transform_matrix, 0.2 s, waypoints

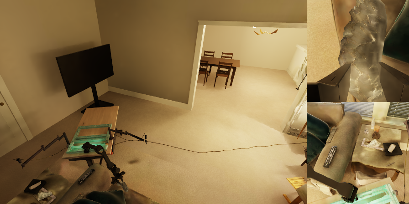R 376 456 78, 44 47 -76, 72 -69 0, 28. Camera 1518 727 1856, -86 8 -51, 10 100 0
matrix: 0.528 0.724 0.444 0.376 0.551 -0.690 0.470 0.456 0.647 -0.004 -0.763 0.078; gripper: 0.028

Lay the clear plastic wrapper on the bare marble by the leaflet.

matrix: 0.586 0.665 0.464 0.366 0.523 -0.747 0.411 0.352 0.619 0.002 -0.785 0.190; gripper: 0.023
